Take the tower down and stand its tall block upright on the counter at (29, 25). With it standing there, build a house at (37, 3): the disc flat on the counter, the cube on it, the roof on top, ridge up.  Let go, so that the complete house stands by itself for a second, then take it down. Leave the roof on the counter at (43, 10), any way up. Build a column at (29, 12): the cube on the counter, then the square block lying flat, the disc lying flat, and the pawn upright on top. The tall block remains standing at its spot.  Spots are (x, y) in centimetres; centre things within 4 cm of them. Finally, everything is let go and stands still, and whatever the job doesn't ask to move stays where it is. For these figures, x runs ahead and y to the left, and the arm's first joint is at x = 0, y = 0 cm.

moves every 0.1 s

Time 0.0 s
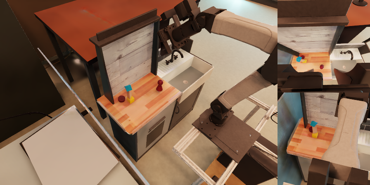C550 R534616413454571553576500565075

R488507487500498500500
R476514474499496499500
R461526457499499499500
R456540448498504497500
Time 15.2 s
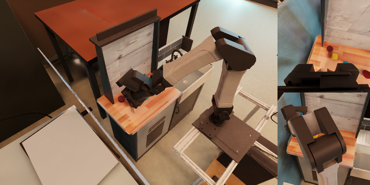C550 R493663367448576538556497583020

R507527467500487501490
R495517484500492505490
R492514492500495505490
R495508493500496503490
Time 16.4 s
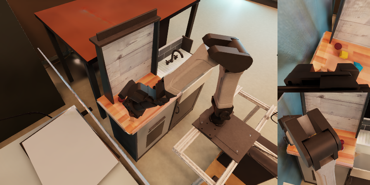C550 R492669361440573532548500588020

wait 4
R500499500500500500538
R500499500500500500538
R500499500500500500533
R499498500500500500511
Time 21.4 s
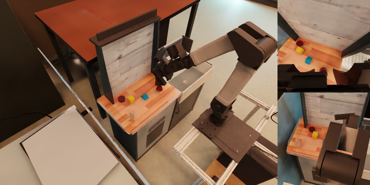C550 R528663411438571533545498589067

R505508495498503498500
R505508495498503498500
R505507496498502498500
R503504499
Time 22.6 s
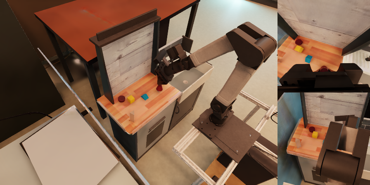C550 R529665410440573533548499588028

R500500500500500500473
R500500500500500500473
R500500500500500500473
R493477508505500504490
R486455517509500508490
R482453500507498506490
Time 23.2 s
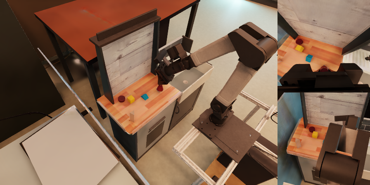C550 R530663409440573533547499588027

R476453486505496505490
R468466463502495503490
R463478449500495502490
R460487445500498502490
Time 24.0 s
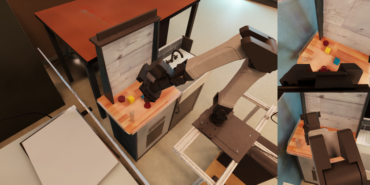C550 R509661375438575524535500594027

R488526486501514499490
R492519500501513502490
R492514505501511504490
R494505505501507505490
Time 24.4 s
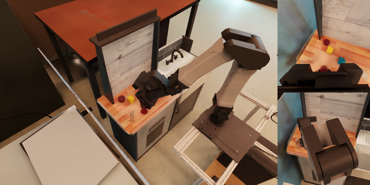C550 R506668373440574531545499589027

R496501502501504503490
hold
R497498499
R497498499
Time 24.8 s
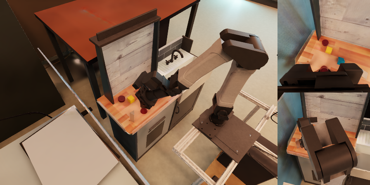C550 R506669374440573533548499588027

R497498499
R497498499
R498499500
hold
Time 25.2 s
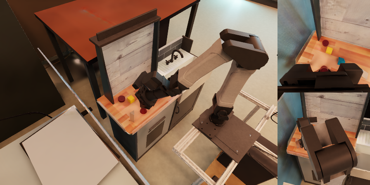C550 R505668374440572533548499588027

hold
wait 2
R499499500500500500534
R499499500500500500534
R499499500500500500531
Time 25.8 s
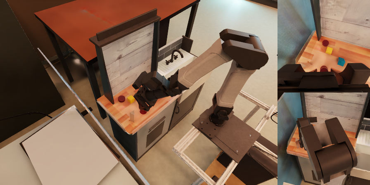C550 R505668374440572533548499588057

R499499500500500500510
R495477498501499506500
R491456497502499512500
R499454498501500509500
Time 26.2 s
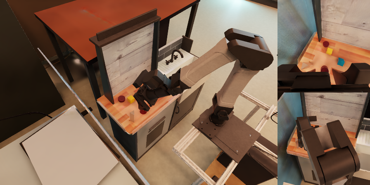C550 R505666373438571533547500588061

R508463500500501503500
R503486513500500497500
R488495526500499498500
R465500540501493501506
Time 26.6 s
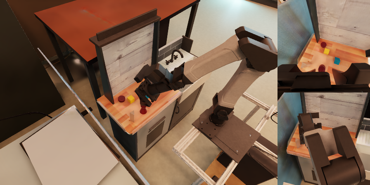C550 R507660375440572534549499587061

R454508545501486501506
R447512538501478503500
R445513530502474505500
R450511514503475509500
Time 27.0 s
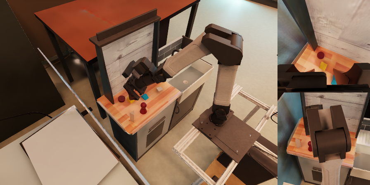C550 R491668391435571526537500593067

R456510503504478512500
R473504497503485509500
R486500498502490504500
R492494500501494503500
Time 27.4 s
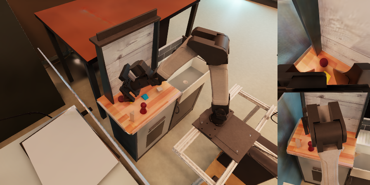C550 R484671391427566519525500597067

R492493502501496503500
R493493502501497502500
R494494503501497502500
R494494503501498502500
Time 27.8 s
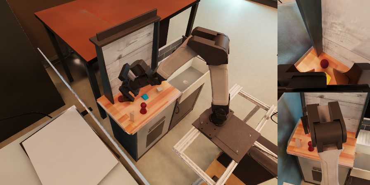C550 R483670390425564517522500597067

R497496502
R499498502
R500499502
R500499503
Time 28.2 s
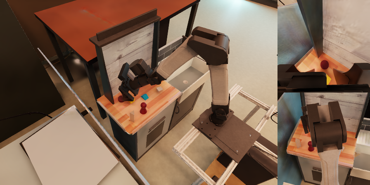C550 R482670391425564517521500598067

hold
hold
hold
hold
R500513498
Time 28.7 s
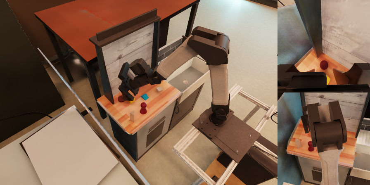C550 R482669391424563517522500598067

R499525497
R497533497499502501500
R496535496499503502500
R494525499500504505500
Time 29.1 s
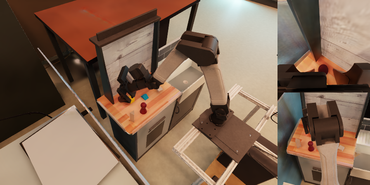C550 R477676393420557519522499597067

R494516499500505506500
R500511496499504503500
R506511493498504499500
R508511492498503497500
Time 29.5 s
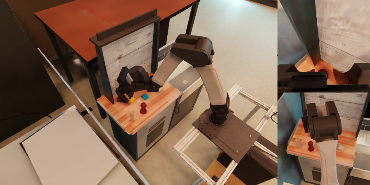C550 R474676395417551522525499597067

R509511492498502497500
R509511492498502497500
R509512493498502497500
R509511493498502497500
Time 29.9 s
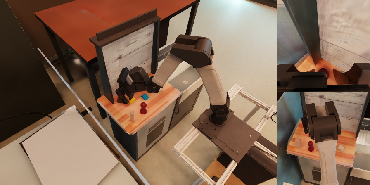C550 R474677394417552522525499597067

R507508495498501497500
R503504498
hold
hold
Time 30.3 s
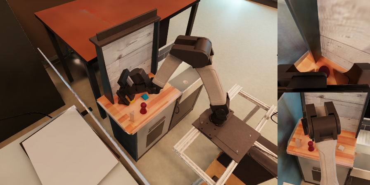C550 R476679393419554522527500596067

hold
hold
hold
hold
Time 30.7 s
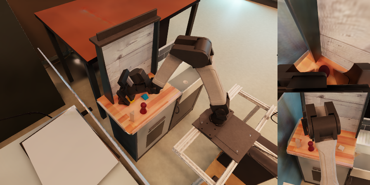C550 R476679393419554522527500596067

hold
R499499500501500501460
R499499500501500501460
R499499500500500501460
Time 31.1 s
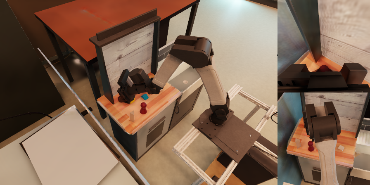C550 R476679392419554522526500596037

R500499501500500500463
R500499501500500501464
R500499501500500501464
R495480504502500504490
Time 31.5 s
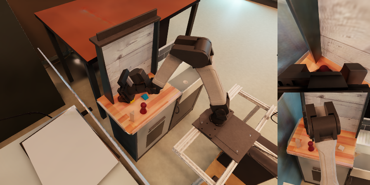C550 R475679393419554522526500596037

R491462506503500507490
R495446508503502506490
R499430511503503507490
R505419517503505508490
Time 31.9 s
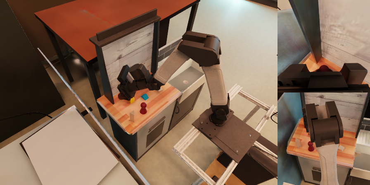C550 R477670392419554523527500596037

R512419521503506507490
R527432530502509505490
R536441534502510504490
R547463535501509502490
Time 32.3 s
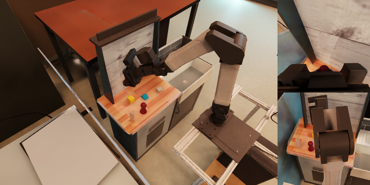C550 R486652401421553531536500593037

R556485533500508499490
R558512527498506496490
R556527522498503496490
R548535516498501497490
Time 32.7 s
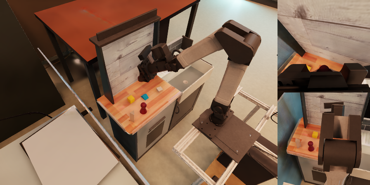C550 R506658411428558538547501588037

R540538515499500499490
R532544512499499499490
R530552507498499498490
R521544504
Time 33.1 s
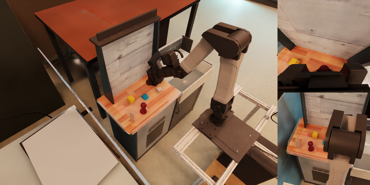C550 R516673417430559540551501586037

R512533504500497500490
R501516505504496503490
R497506505505496504490
R498502502503497502490
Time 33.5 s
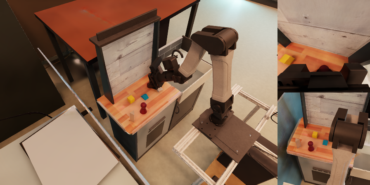C550 R517679418428555541550500587037

hold
hold
hold
hold
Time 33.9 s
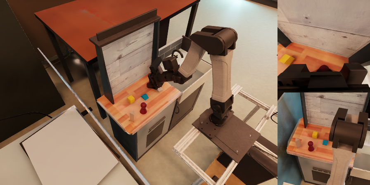C550 R517679419427555541549500587037

hold
hold
hold
hold
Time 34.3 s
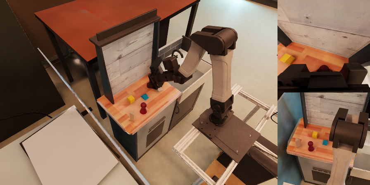C550 R517679419427555540548499588037

hold
hold
R501500500500500500528
R501500500500500500528
R500500500500500500527
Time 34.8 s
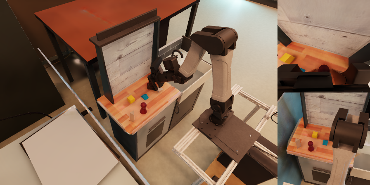C550 R517679418427555540548499588062

R499500501500500501506
R503477503504501504500
R507455504507501506500
R497436488506501505500
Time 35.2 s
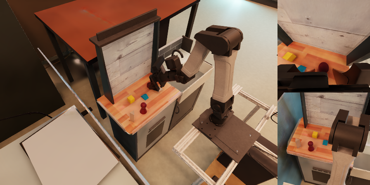C550 R520678417427555541549500587065

R482423476505500504500
R463437456498503498500
R450453445492508493500
R441468452490519489500
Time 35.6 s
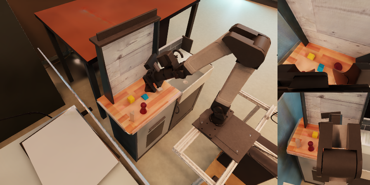C550 R511663397433567531543502590065

R439473463491529489500
R445488477492535490500
R454505483492537490500
R474516499495533494500
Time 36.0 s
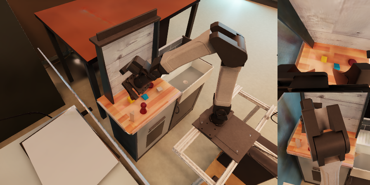C550 R496664384457583535563500577065

R484518512499528500500
R492507514502519503500
R491497511502512504500
R488489509503508505500
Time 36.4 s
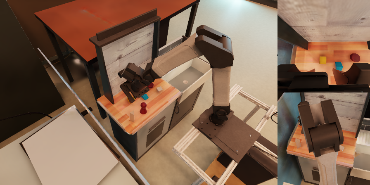C550 R496670385466585540575498566065

R488488508503506505500
R488488508503505505500
R488488507502504504500
R489490505502503504500
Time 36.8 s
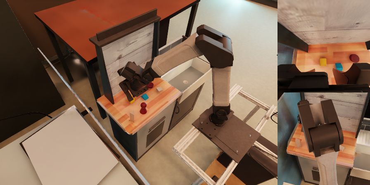C550 R494668387465583543577500564065

R494494503
hold
hold
hold
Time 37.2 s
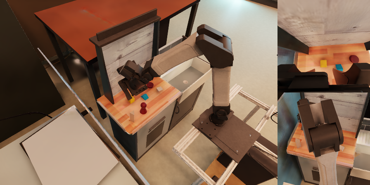C550 R493667387465582544578500562065

hold
R501510501500499498500
R501520503
R499528506
R500532508
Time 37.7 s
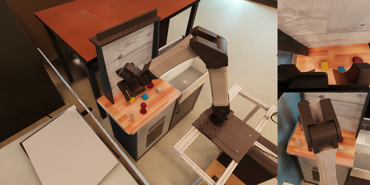C550 R491672389464582545579501562065

R499527509501499499500
R496520508502498501500
R499512504502498500500
R506510501501498497500
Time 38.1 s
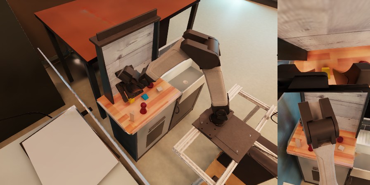C550 R487676391461579546579503561065

R509508500500498496500
R508507500500498496500
R508507500500498497500
R507507500500498497500
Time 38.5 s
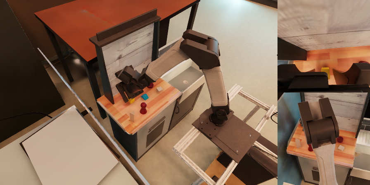C550 R488677392461580546578502562065

R507507499500498497500
R507506498
R506505498
R504504498
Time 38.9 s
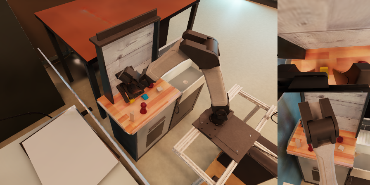C550 R489678392463580546578500563065

R502502499
hold
hold
hold
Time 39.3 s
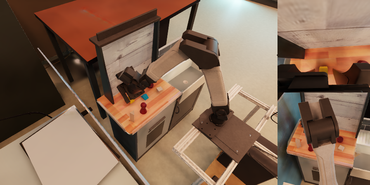C550 R489678391463581546578500563065

hold
hold
R499500499500500500460
R499500499500500500460
R500500499500500500460
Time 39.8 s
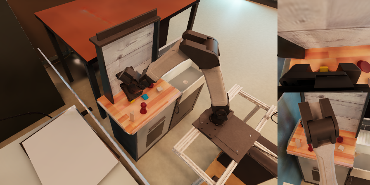C550 R489678391463581546578500563027

R499500499500500500473
R500500499500500500475
R500500500500500500475
R500500500500500500475
R493482502501500504490
R487464504502500508490
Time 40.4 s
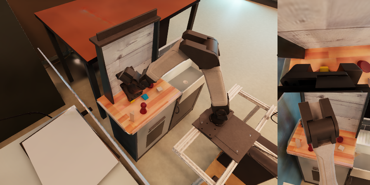C550 R490678391463581546578500563026

R502456514502502506490
R516448525501503504490
R532449542502503504490
R545458551502502502490
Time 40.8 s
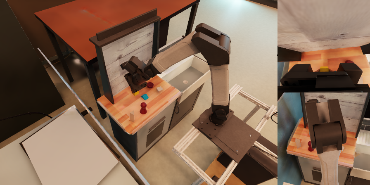C550 R495669398464581547580501560026

R553473551502499499490
R554484548501496498490
R544496537500492498490
R534504528500489499490
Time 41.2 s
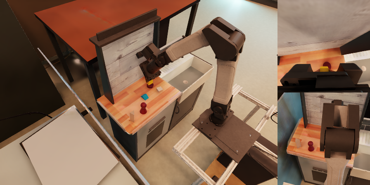C550 R516668417470583547583498556026

R515511513501487501490
R503517501500487501490
R496516498501490501490
R494515499501493501490
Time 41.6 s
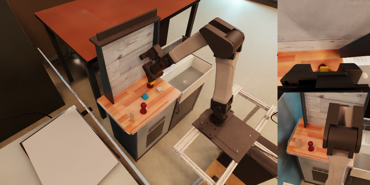C550 R518672420464581546577499563026

R496507500501496501490
R497501500
R498498500
R498498500
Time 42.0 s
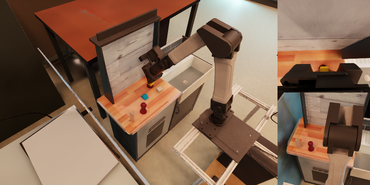C550 R518674420462581545576499565026

R499498500
R498498500
R499498500
R499498500
hold
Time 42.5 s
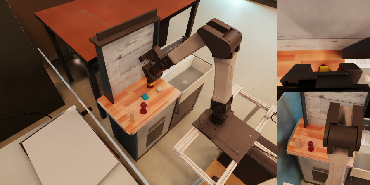C550 R517674420462581545575499566026

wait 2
R500499500501500500525
R500499500501500500525
R500499500500500500523
hold
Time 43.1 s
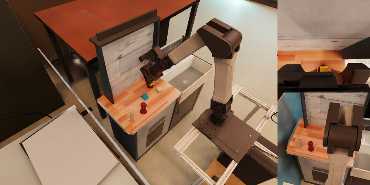C550 R517674420462581545575499566050

R496479499503499503500
R492460496506498506500
R496449485505498505500
R500448474502497503500
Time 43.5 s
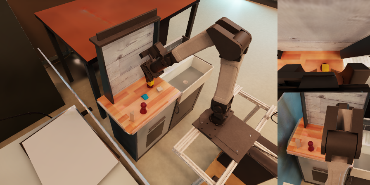C550 R517664416458579546573499568050

R499468452498497499505
R495488436495497496505
R493513435493500494500
R494528445494505493500
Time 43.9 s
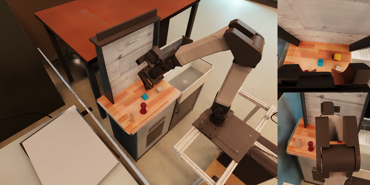C550 R514661396459583537567500575055

R494529478498511497500
R493529502500514501500
R497520511501512501500
R503512508500509499500
